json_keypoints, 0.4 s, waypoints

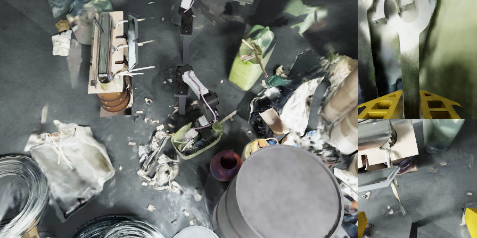R 279 -274 718, 50 0 -87, -1 -100 -1, 94. L -105 411 96, 15 -14 -98, 75 -62 21, 14. Camera -50 1163 1759, 3 -45 -89, -100 -7 0
{"right": {"points": [219.1, -274.8, 822.3, 279.6, -217.3, 718.8, 277.9, -331.7, 717.5]}, "left": {"points": [-122.7, 428.7, 213.2, -91.6, 400.6, 99.4, -117.6, 422.0, 92.2]}}

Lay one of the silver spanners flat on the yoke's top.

{"right": {"points": [219.0, -274.7, 822.4, 279.5, -217.2, 719.0, 277.9, -331.6, 717.6]}, "left": {"points": [-106.5, 461.5, 335.7, -82.1, 441.3, 219.5, -95.9, 455.3, 215.9]}}
